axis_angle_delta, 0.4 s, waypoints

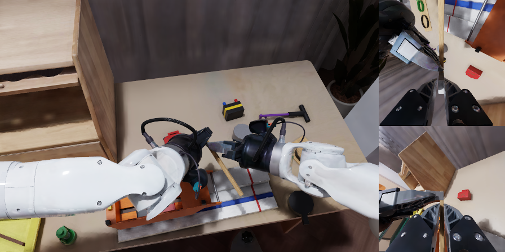R 419 -115 199, 52 78 -34, 42 -58 -70, 8. L 433 -80 224, 64 -46 -62, -16 70 -69, 11. Camera 88 -12 817, 54 -8 -84, -14 -99 0

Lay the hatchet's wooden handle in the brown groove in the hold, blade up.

right position: 0.0 -0.1 0.0; gripper: 3.2
left position: 0.0 0.1 -0.1; rotation: 0.69 -0.60 -0.40 0.7; gripper: 0.0
